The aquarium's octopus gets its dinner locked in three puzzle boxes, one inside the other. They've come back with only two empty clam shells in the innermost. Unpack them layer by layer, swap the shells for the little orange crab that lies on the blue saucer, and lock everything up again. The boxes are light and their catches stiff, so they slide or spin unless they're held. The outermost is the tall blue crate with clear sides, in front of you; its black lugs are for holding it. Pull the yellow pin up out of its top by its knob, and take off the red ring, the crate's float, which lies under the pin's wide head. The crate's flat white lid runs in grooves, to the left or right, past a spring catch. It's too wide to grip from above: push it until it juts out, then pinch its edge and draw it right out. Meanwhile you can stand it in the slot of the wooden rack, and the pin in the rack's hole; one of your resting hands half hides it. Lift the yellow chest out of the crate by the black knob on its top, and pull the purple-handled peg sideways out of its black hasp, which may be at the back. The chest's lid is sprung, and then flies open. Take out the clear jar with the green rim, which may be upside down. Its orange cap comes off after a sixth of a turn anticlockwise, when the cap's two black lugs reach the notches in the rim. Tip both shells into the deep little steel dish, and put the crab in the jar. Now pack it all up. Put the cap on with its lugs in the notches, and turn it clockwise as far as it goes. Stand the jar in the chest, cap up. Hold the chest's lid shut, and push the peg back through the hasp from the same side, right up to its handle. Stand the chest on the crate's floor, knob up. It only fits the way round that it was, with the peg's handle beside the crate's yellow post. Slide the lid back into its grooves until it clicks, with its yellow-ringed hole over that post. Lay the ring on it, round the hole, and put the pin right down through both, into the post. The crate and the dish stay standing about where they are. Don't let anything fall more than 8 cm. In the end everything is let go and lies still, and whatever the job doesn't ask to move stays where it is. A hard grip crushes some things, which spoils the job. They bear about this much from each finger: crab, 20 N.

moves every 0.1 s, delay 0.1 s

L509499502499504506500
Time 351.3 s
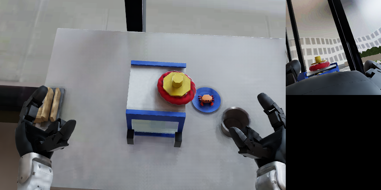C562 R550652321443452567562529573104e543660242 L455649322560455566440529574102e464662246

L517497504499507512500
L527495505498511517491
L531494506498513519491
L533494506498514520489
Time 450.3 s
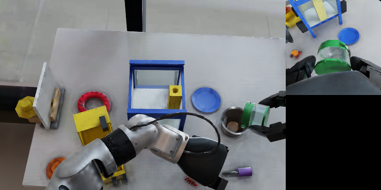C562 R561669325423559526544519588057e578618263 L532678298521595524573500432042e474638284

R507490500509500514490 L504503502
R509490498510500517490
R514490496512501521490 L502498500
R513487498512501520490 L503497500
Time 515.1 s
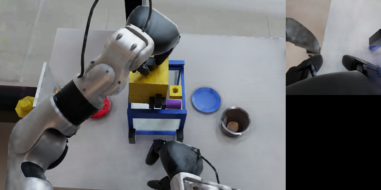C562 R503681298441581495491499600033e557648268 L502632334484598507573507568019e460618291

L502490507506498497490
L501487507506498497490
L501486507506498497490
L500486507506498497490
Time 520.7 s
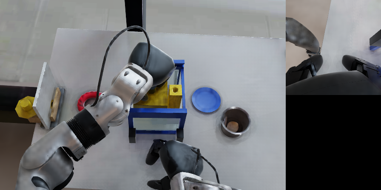C562 R503681298441581495491499600033e557647268 L503659337488599511572501570031e460632288

L499501500499500500509
L499501500499499500508
L499502500499499500507
L499502500499499500506
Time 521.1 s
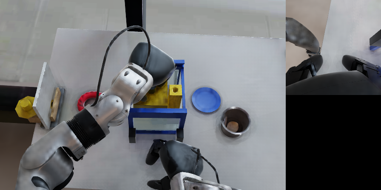C562 R503681298441581495491499600033e557647268 L503659337488599511572501569034e460632288

L498501500499499500506
L498489500499499500506
L499477500499499500506
L498470500501500500506
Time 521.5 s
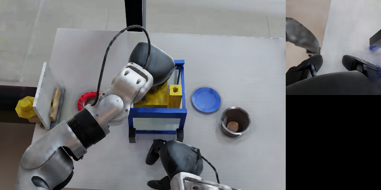C562 R503681298441581495491499600033e557647268 L503658336487599510572503570036e460632288

L497468501503501499505
R511490497500501503509 L490479498506502501505
R522481495499502505509 L484487496509504503505
R521477494499502507508 L484492497509504503500
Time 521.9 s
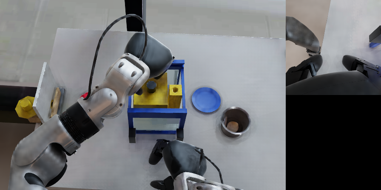C562 R506680298441581496492499600035e560646267 L500650336485598513573502569037e457629288

R518474494500501509514 L483495496511505504500
R521472494500502509513 L480497495513506505500
R525470495500502509511 L477498495515506506500
R522470505501502510514e527466487 L474497494517508507500
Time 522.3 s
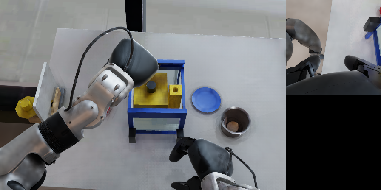C562 R517671296435576497496501600043e571638261 L491651333480594526577499564037e447630284

R522471515501502509513e523463490 L471498493518509507500
R512480513500501508510 L479496495514507505500
R508488522500501506514 L483496495513507505500
R507493532500501505513 L479496495515507505500
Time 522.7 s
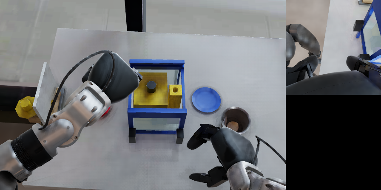C562 R523664300429570498497500600050e577629259 L483652331476588541582496557037e438631278

R510495536500502503511 L476498495514506506500
R509497539501502501513 L479496495514507505500
R506499540501501501511 L479496496514506505500
R507501543501502500509 L477497496514506506500
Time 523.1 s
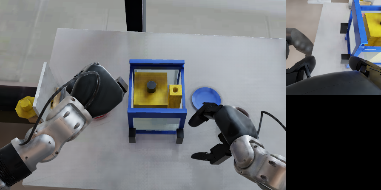C562 R524662312426567497497501600058e576628263 L474653328473579555586494550037e432630271

R507502531501502499507 L485494499511504504500
R508501531501502499510 L483495498513505504500
R507500536501501500510 L477497497515506505500
R506499536501501500508 L475497497515505505500
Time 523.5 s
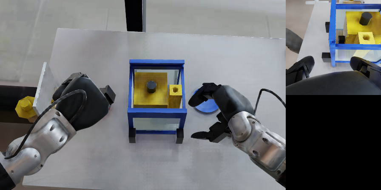C562 R524663323425566497498502600063e572629270 L467655326473571565590494544037e427628265

R507500530501502500509 L476496497517507506500
R506500526501502499508 L474498496519508507500
R500498519502501499507 L470502496521508509500
R495497511502501499506 L472504497522509510500
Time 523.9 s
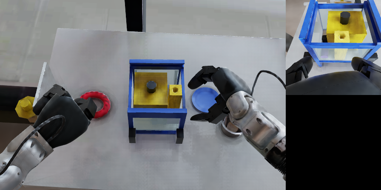C562 R525664333425566498499502600067e567630275 L458656324475555579594493535037e424626258

R492497505501501500505 L474506497521509510500
R492497505501501499505 L477506497519508510500
R494496504 L483505498514505508500
R498496504 L486505499512504507500
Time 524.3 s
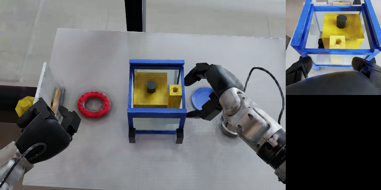C562 R522664334425566498499502600068e565630277 L450660322479534592597497523037e423628254

R500496503 L488505498511504506500
R500496503 L488506498510504505500
R500496503 L489504498508503505500
R500496503 L491503499505501504500
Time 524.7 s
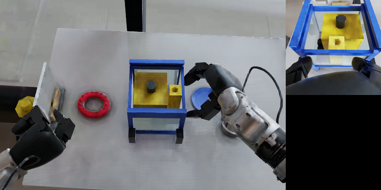C562 R521664334425567498499502600068e564630278 L447662322483520597598500517037e424632253

R500496502 L492503498505501504500
R500497502 L492505498506502504500
R500498502 L491506498507503504500
L492503498505502503500
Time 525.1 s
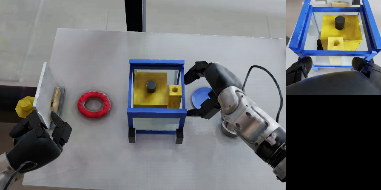C562 R521663335425567498499501600068e564630278 L446663322485514598599502515037e425634253

L493501498502500502500
L495499499
L495499499
L496499499
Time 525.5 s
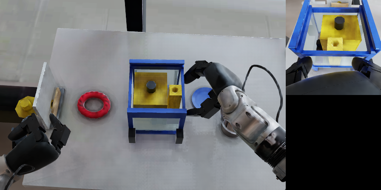C562 R521663335425567499499501600068e564630278 L445664321486511598599503513037e426635253

L496499500
L497498500
L497499500
hold
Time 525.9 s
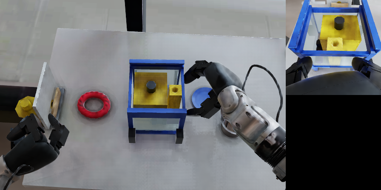C562 R521663335425567499499501600068e564630278 L444664321486511598599503514037e425635253

hold
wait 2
L500500508497498501500
L499500516494496502500
L498502521494497502500
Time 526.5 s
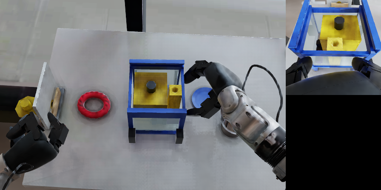C562 R521663335425567499499501600068e564630278 L444663323485512598599504515037e426635254

L497506521496499501500
L495508522
L494507523
L495505515498499500461
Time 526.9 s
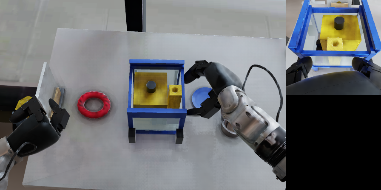C562 R521663335425567499499501600068e564630278 L443664331483514598599506516037e428636259

L497503506498499500461
L500501501499500500475
L501500501500500500494
hold
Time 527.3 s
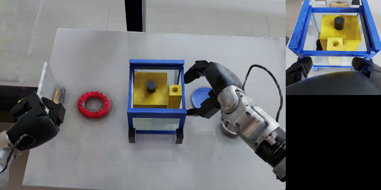C562 R521663335425567499499501600068e564630278 L442665333482516597598506517007e430637262

hold
hold
L501489500
L501478500
